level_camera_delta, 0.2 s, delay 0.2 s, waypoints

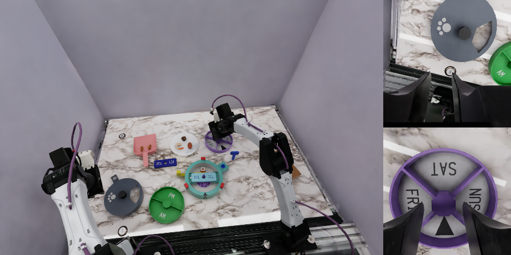R 136 834 649, -23 84 50, 90 -1 44, 56. L -369 678 272, -16 91 39, 93 0 37, 29. Camera 882, -2 76 65, 100 2 0

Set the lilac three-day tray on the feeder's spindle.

R502514495497499499501 L500500500500499500501
